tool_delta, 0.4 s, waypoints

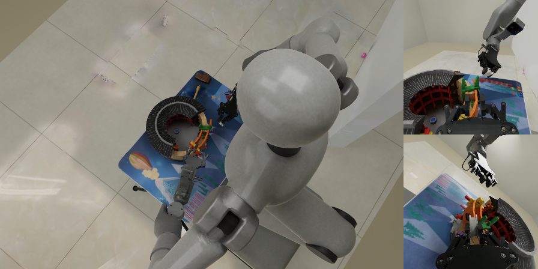R 79 1276 463, -56 23 -79, -71 -63 31, 13. L -14 1245 335, 31 9 95, 95 0 -31, 17. Camera 1431, 0 95 30, 100 0 0

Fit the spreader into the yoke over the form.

R511530500547504453487 L500500500500500500501
